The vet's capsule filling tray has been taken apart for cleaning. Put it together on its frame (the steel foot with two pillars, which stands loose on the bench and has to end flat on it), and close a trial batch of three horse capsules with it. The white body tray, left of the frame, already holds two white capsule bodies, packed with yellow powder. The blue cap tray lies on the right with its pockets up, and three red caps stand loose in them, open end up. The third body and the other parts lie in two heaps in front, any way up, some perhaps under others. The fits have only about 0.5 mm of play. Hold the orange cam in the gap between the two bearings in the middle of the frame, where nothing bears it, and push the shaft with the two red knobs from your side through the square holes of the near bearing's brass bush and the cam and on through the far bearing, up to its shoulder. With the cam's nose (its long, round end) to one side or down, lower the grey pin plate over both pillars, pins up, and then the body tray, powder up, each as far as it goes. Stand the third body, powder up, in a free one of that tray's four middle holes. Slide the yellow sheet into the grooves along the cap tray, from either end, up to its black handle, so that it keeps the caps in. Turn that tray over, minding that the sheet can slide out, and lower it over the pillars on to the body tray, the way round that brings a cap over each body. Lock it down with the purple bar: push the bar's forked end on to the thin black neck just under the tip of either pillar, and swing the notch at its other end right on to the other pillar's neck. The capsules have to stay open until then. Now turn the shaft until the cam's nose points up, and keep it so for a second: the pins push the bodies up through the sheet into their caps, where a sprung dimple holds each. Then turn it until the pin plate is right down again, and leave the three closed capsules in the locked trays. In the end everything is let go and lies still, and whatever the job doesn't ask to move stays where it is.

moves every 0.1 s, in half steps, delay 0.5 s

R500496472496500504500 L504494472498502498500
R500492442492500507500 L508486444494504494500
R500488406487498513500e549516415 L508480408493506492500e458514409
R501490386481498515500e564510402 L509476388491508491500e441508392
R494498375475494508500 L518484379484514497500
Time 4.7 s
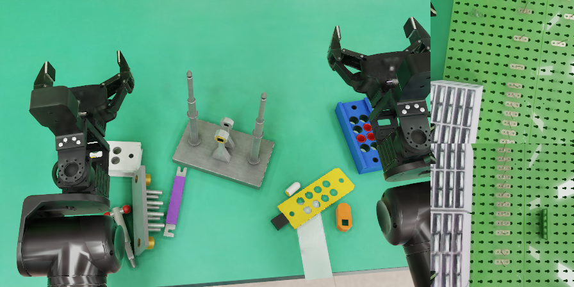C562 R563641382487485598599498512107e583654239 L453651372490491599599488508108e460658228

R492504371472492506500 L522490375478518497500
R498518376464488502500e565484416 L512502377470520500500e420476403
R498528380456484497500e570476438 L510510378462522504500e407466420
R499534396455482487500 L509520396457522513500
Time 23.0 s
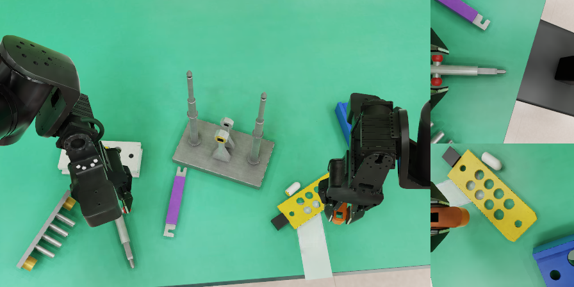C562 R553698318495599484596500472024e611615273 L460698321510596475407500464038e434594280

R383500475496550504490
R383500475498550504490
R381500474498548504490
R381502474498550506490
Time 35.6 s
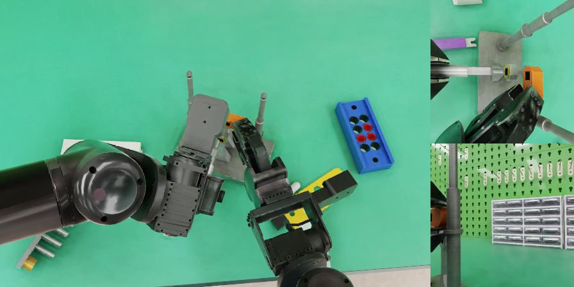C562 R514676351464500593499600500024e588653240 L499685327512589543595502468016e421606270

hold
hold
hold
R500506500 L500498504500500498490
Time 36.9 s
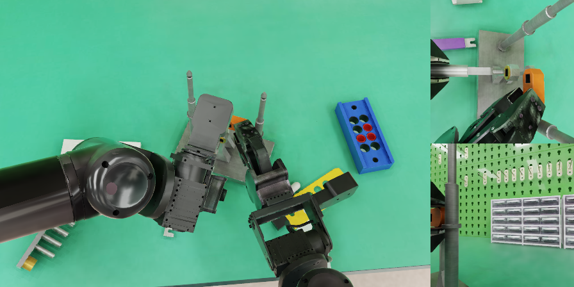C562 R514678351465499594500600501024e588653240 L499687329511590542595503468016e423606271

R496510502
R494514502
R494514502
R494512502
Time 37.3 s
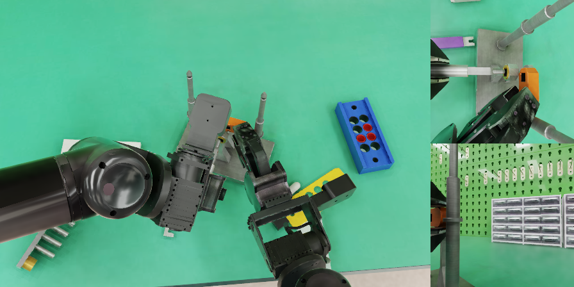C562 R514681351465499594499600500024e587653240 L499688329511590542595503468016e423606271

R494512502
R494510502
R496506502
R496502502e499496510
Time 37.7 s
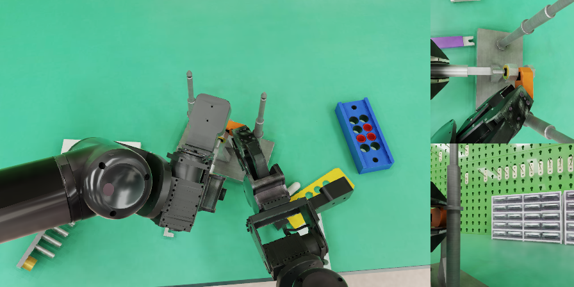C562 R513683351464499593500600501024e586653241 L499688329512590542595503468016e423607271

Re499496510
hold
hold
hold
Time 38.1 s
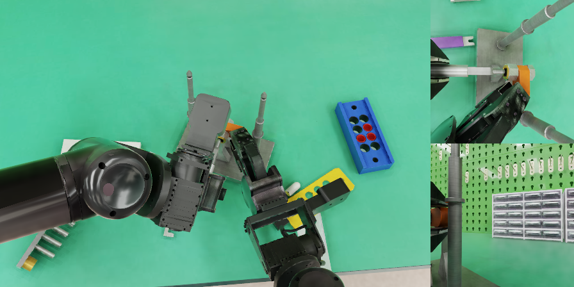C562 R513685352464499593500600501024e585653242 L499688329512590542595503468016e423607271

hold
R502502500 L500500502
R502504498500502500490 L502500502
R502504500 L504498506
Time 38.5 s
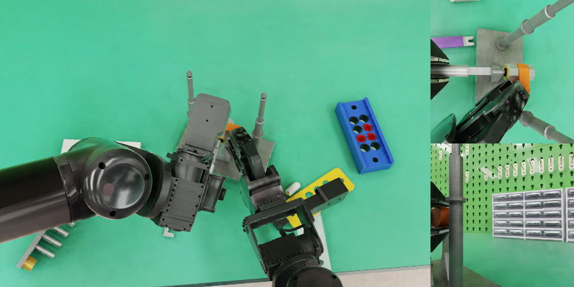C562 R512685352464499593499600500024e585653243 L499688329512590542595503468016e423607271

L507498510
L505498512
L507496514
L507494520
Re505494512 L507492520
Re505494512 L507492520
R500496500 L507492520
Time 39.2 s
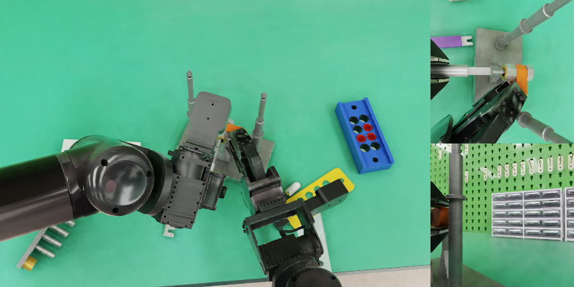C562 R513685352465499594500600500024e585653243 L499689330512590541595503468016e424607272

L507492516
L507494516
L507494518
L507494516
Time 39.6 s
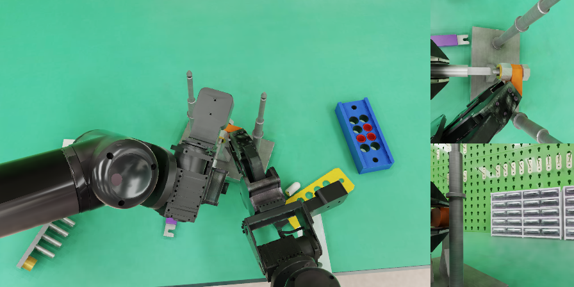C562 R513685352465500594499600500024e585652243 L500689332512590542595502468016e426607273

R500500500 L500500500500500500490
R500500500 L500500500
hold
hold
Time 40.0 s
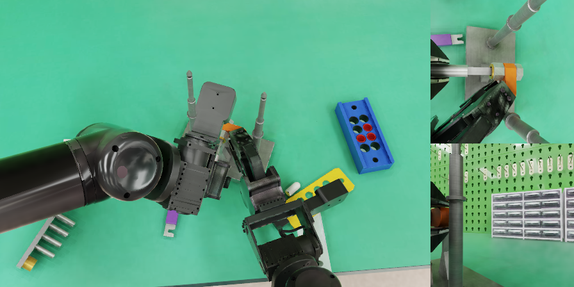C562 R513685352465499594499600501024e586652244 L501689334511590541595503468016e427606274

hold
hold
R498500500 L500496502
R496500502 L500492502496498500490
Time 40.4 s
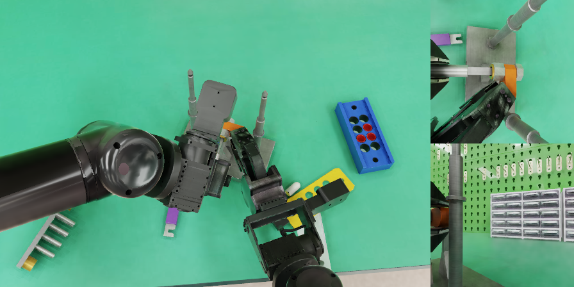C562 R513685352465499594500600500024e586652244 L501689335511591541595502468016e428606274

R496500502 L502494506
L505494512
L505496512
R500500500 L500500500500500500490
L500500500
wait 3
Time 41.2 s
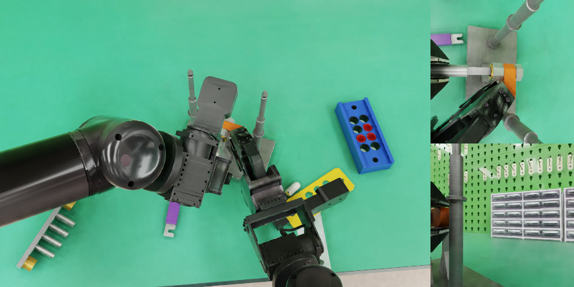C562 R513685352465499594500600501024e586652244 L501689335511592539595502468016e429606275

R500500500 L500498500
R500500502500502500490 L500496502
L502496506502500502490
L503496508504500504490
L505496512504500504490
L507496516504500504490
L500500500500500500490
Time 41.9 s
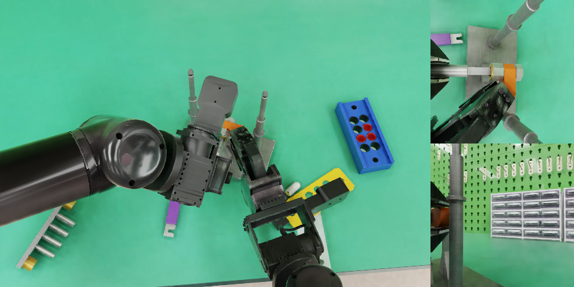C562 R513685352466499594499600501024e586652244 L501688335511592539595502468016e429605275

R500500500 L500500500500500500490
hold
hold
hold
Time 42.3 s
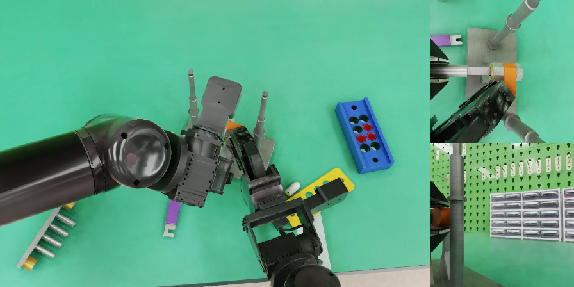C562 R513685353466499594499600501024e585652244 L501689336508592539595506468016e430605275

hold
L500498500498500496490
R498502502 L502494502499500492490
L502494506499500492490
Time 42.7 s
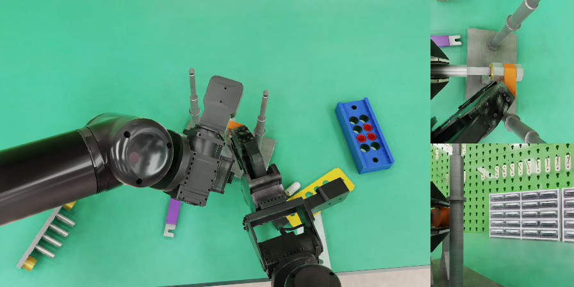C562 R513685353466499594499600501024e585652245 L502689336508592539595506468016e431605276

L503496508498498494490
L505496512498498494490
L507496516499498492490
L500500500500500500490
R500500500 L500500500500500500490
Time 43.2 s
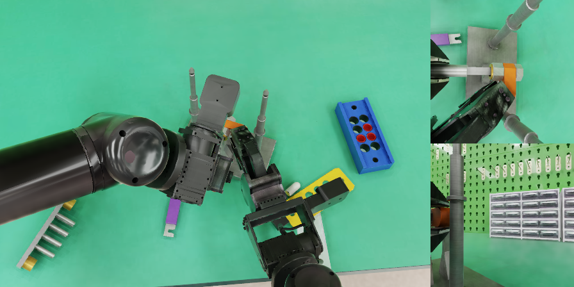C562 R513685353466499594500600501024e585652245 L502689336511592538595502468016e430605275

hold
hold
hold
hold
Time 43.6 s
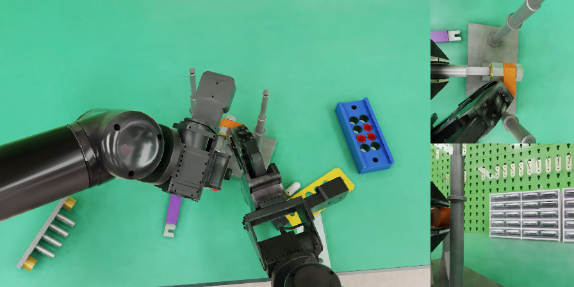C562 R513685353466499594500600501024e585652245 L502689336513592536595499468016e430605275

L500496502502500502490
R502500500500502500490 L500494502504498506490
L502494506504498506490
L503494510
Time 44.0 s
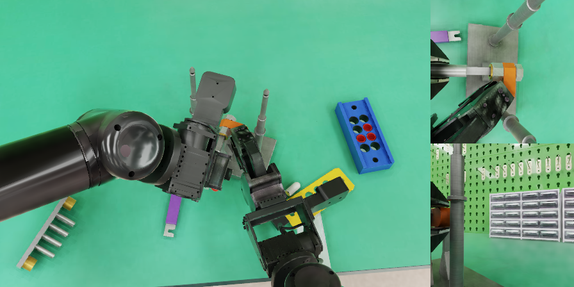C562 R513685353466499594500600501024e585652245 L502689336514592536595499468016e430605275

L505494512
L505496516
L505494516
L500500500500500500490
L500500500
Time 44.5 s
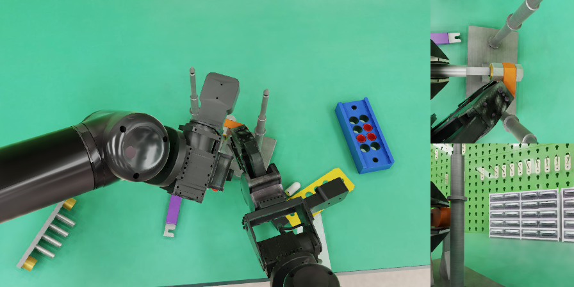C562 R513685353467499594500600501024e585652245 L502689336510592537595502468016e431605276

hold
hold
R500500500 L500496502
R500500502 L500494502498500498490
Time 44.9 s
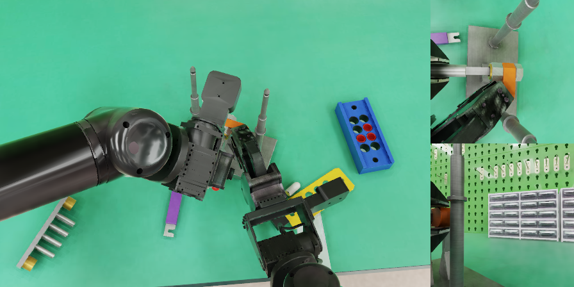C562 R514685353467499594500600501024e585652245 L502689336510593536595502468016e432605276

L502494506500500502490
L503494510501500508490
L503496512505500510490
L505496516505500508490
L505496514
L500500500500500500490
R500500500 L500500500
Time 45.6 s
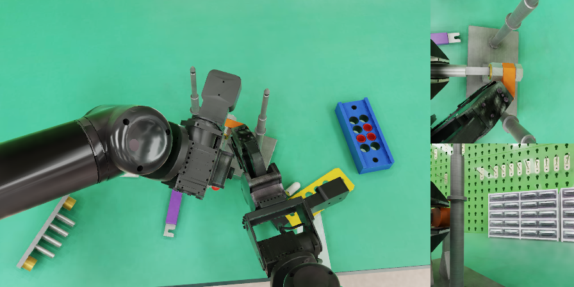C562 R514685353467499594500600501024e585652245 L502689337508593536594505468016e433605277

hold
hold
hold
L502496502500500494490
